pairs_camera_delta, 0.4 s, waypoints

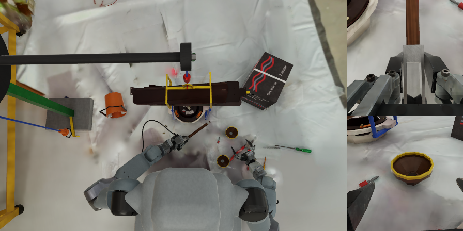R 407 171 1490, -38 -74 55, 90 -45 2, 101. L 87 146 1519, 68 -23 69, 54 80 -26, 23. Camera 1591, -6 -19 -98

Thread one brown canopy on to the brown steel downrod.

R: position x=+1 y=+0 z=+0 rotation rx=+0.0 ry=+0.1 rz=+0.0 | L: position x=+65 y=-16 z=-1 rotation rx=+0.1 ry=+0.4 rz=-0.2 grip=-23
